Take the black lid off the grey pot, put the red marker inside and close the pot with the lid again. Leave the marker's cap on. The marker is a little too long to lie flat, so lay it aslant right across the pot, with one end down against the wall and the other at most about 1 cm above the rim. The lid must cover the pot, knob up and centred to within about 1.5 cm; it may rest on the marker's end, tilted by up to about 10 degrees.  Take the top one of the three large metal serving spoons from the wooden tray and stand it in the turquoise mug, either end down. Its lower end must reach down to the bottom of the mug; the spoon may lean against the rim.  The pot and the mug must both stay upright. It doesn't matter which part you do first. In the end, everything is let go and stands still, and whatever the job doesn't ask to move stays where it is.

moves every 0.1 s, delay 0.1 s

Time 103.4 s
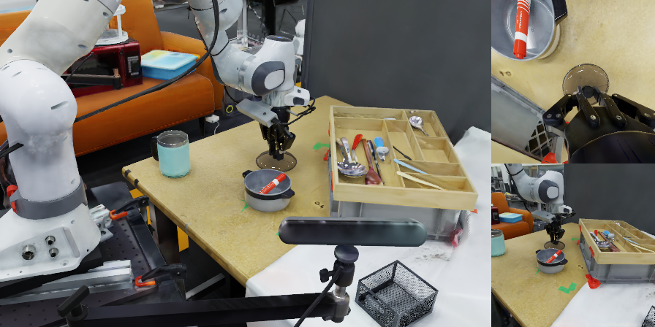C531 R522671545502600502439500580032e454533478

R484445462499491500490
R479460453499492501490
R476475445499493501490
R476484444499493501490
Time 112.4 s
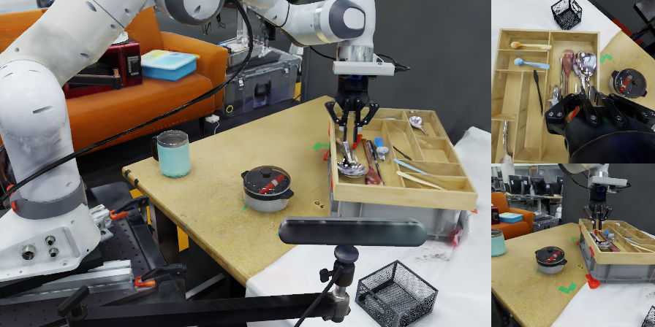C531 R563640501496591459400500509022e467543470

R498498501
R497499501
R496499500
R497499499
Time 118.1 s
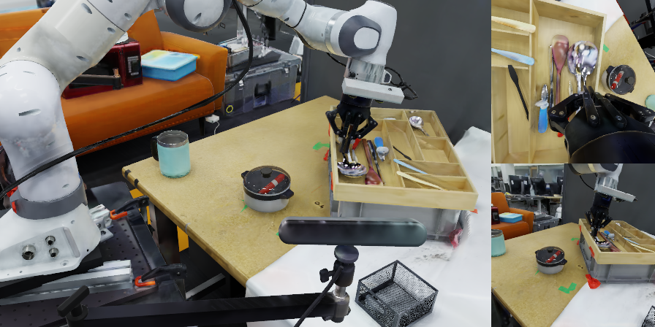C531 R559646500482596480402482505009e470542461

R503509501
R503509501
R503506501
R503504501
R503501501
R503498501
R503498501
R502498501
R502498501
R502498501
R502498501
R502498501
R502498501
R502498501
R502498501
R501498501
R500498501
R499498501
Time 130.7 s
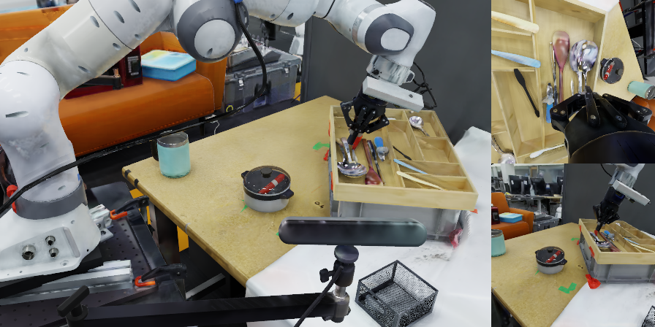C531 R561640500467594500406467507000e476550455

R489512502
R494508502
R499503502
R502499502
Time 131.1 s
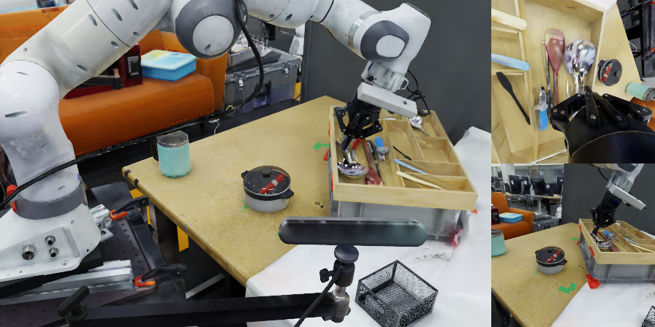C531 R558644500465594499407465506000e476549454

R503498502
R503498502
R503499502
R502499502
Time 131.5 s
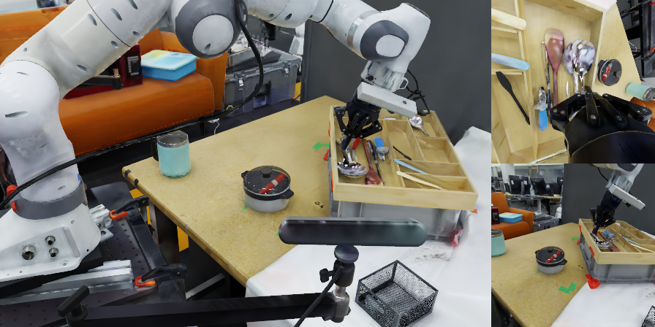C531 R558643500465594499406465506000e476549454

R502500501
R502500501
R502500500
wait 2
R501502500
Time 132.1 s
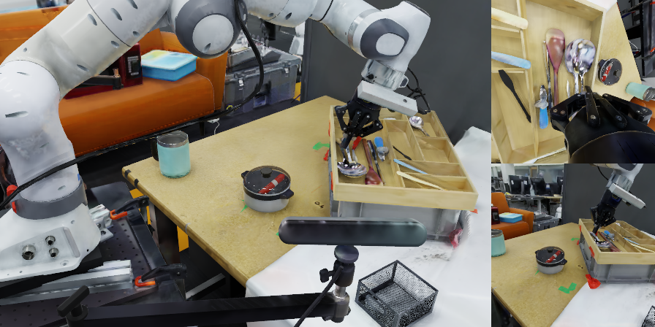C531 R559643500466594499406466506000e476549455

R500502500
R500502500
R500502500
hold
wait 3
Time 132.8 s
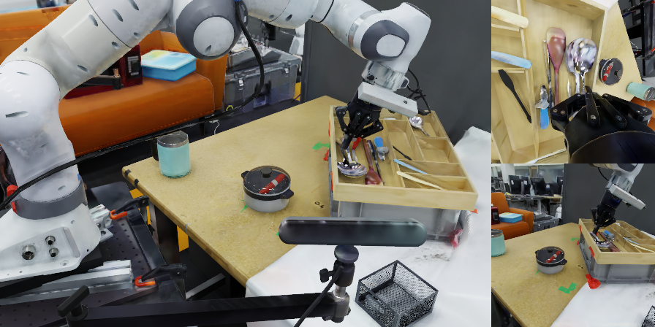C531 R559644501465594499406466506000e476549455

hold
hold
hold
hold
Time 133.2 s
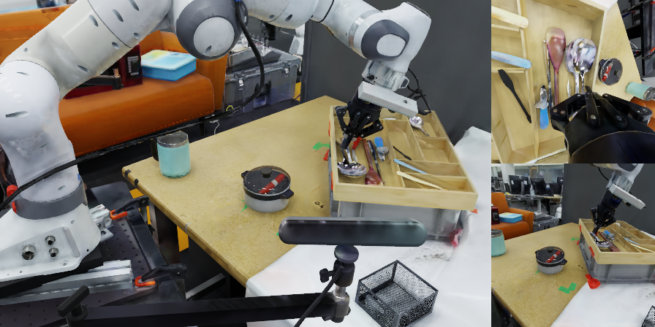C531 R559643500465594499407465506000e476550455

hold
R500502499
R500504498
R500507497
R500508497
R500509497
R501509497
R501509498
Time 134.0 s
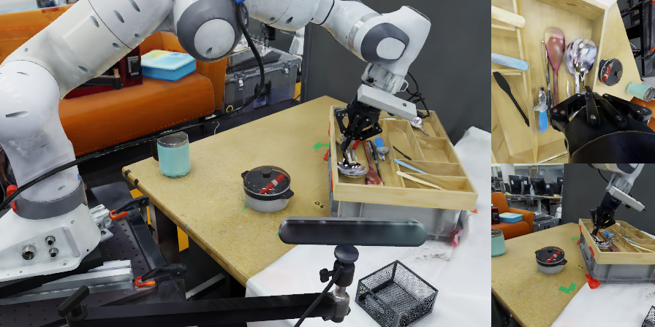C531 R558645500464593499407464506000e476551455

R501508498
R502507498
R503505499
R503504499
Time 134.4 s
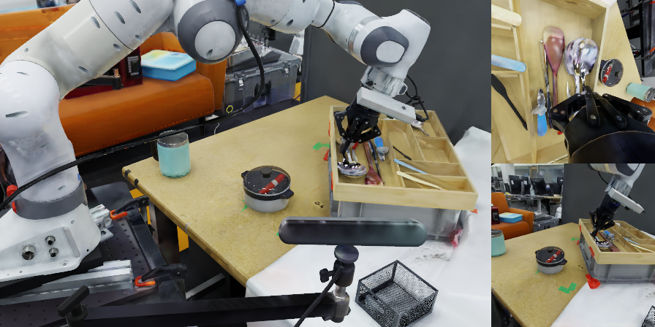C531 R558647500463593499407463507000e477551455

R503504499
R503503499
R503503499
R502503498
R501503498
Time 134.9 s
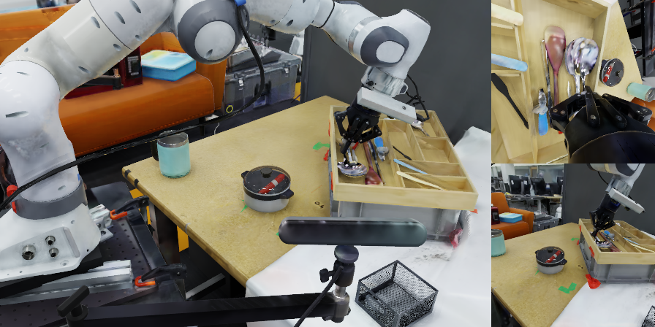C531 R558647500464593499407464507000e477551455

R500503498
R499503497
R499503497
R499503497
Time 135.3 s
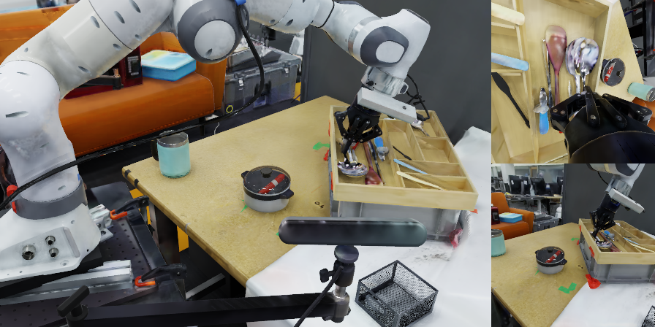C531 R559647500465594499406465506000e476551455

R499503497
R499503497
R499503497
R499503497
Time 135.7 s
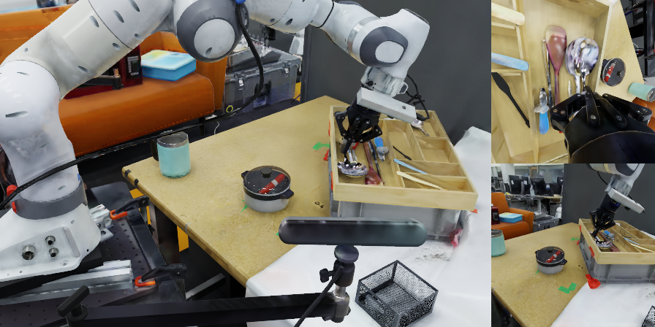C531 R559647500466594499406466506000e476550455

R499500498
R500497498
R500497498
R500496498
R501496498
R502496498
R503497498
R504497498
R504499498
R504500498
R504500498
R504500498
R504500498
R504500498
R504500498
R503500499
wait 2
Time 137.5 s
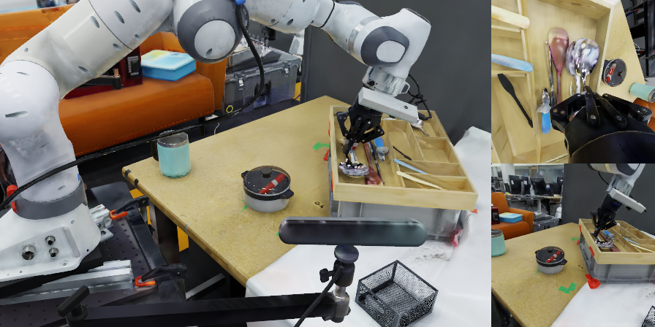C531 R560647499466594499406466507000e477551455

hold
hold
R498500501
R498500501
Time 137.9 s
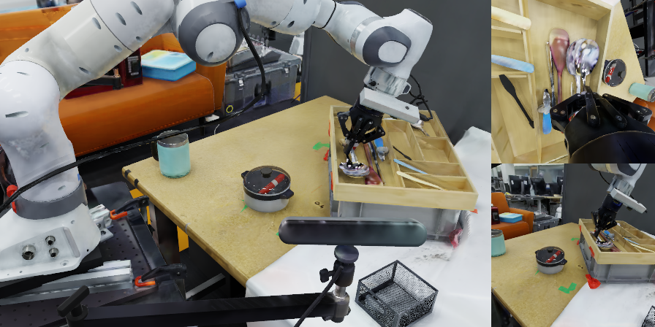C531 R560647499465594499406466507000e477552455

R498500501
R498500501
R498500501
hold
R499496501
R499493500
R500490500
R500487500
R500485500500500499500
R501484500499500498500
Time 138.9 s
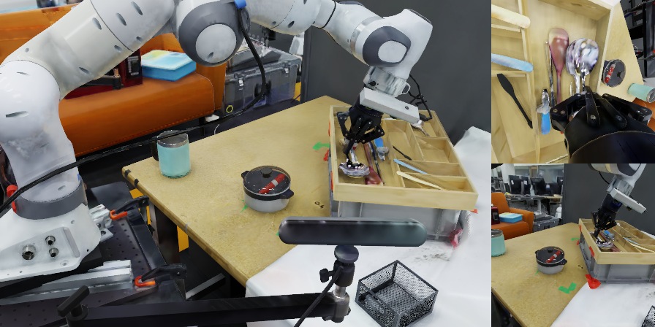C531 R560646499465594499406465506000e477552455

R501484499498500494514
R501483499497499490512
R501484498496500484509
R497485496494500481500
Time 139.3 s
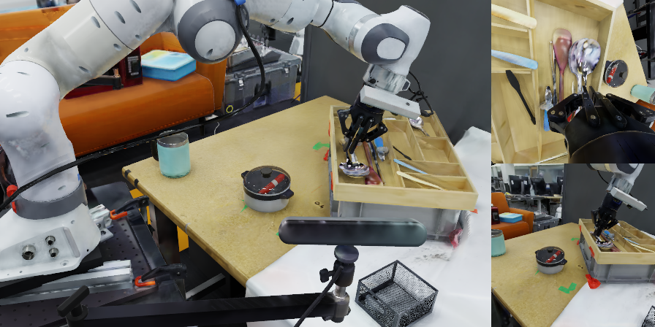C531 R563646500472596497404472504013e475548455

R493486493492501478500
R489486491492502477500
R487487489492503477500
R486488488492504477500
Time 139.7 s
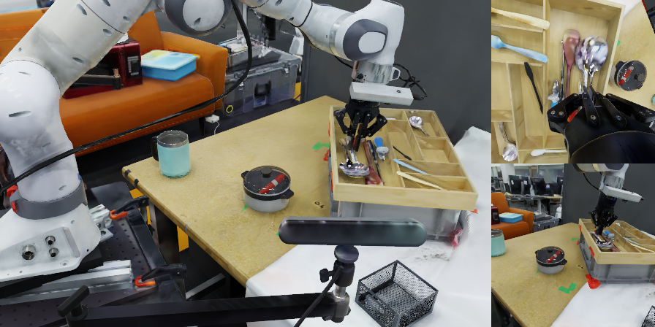C531 R565645501493599489400494503012e470538456

R485491487494504479500
R485493489495504481500
R486494489497504485500
R487495490498504489500
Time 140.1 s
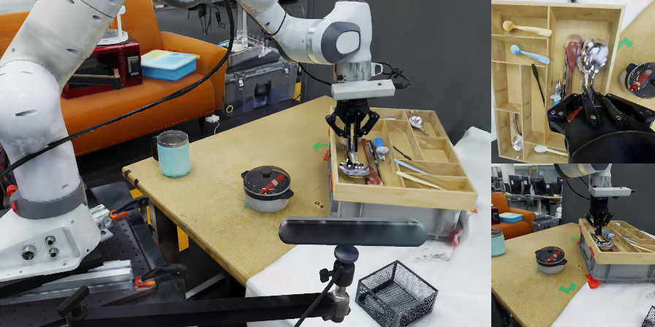C531 R564647500512598482401512503012e464530458

R489495492500504492500
R490498492501504495500
R491498493501504497500
R491497493501504498500
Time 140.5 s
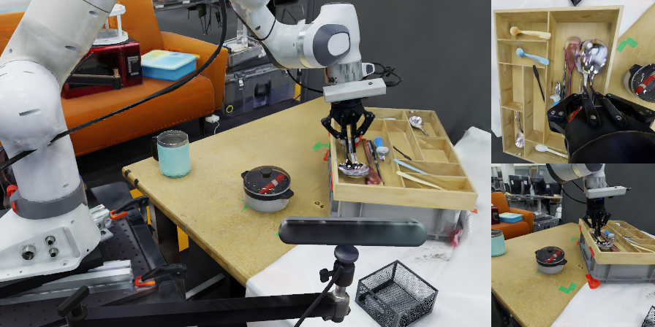C531 R564646500516597481401517503012e462528459

R491497493501504498500
R491497493501504498500
R491497493501504498500
R491497493501504498500
R492497494501503498500
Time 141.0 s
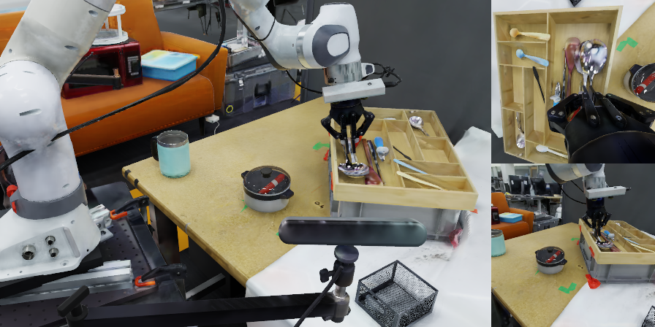C531 R563647499517597481402518505012e461527458

R493497496
R495497498
R497497500
R500497502
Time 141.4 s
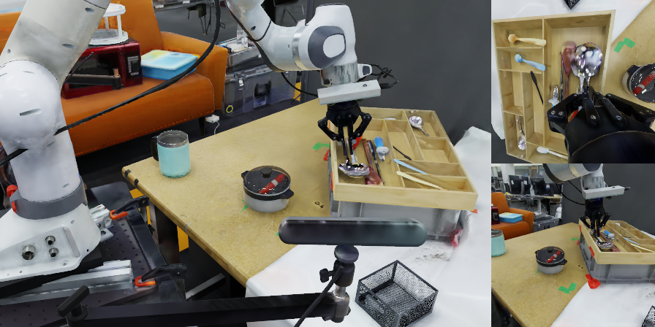C531 R561646498517597481402519507012e460526458

R501499502
R502500501
R502501501
R502501500
